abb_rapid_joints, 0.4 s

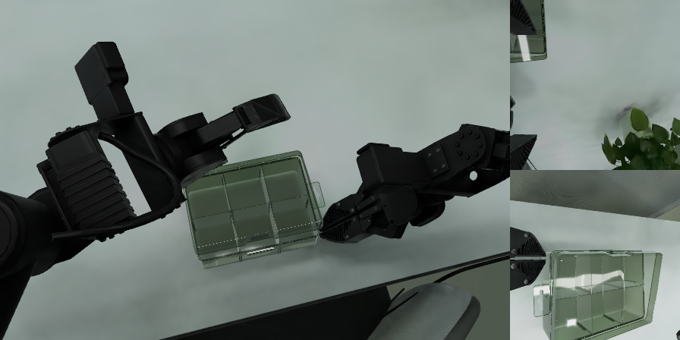R joints -48 -62 82 -103 -29 14 36, 370 -139 37, 3 61 -79, 100 -4 0, 4. L joints -28 24 -36 -99 116 41 44, 465 -67 175, 35 -73 -59, -3 -64 77, 108. Camera 149 19 845, 37 -9 -93, -24 -97 0
T_ROB_R: MoveAbsJ [-48.2,-62.5,82.4,-103.3,-28.6,14.2,36.4], vmax, fine, tool0;
T_ROB_R: g_MoveTo 4.5;
T_ROB_L: MoveAbsJ [-28.0,24.5,-36.1,-99.1,116.5,40.7,43.6], vmax, fine, tool0;
T_ROB_L: g_MoveTo 108.0;

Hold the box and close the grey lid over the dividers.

T_ROB_R: MoveAbsJ [-48.2,-62.2,82.4,-103.4,-28.6,14.7,36.1], vmax, fine, tool0;
T_ROB_R: g_MoveTo 3.3;
T_ROB_L: MoveAbsJ [-18.6,27.4,-36.4,-107.2,111.5,37.6,41.5], vmax, fine, tool0;
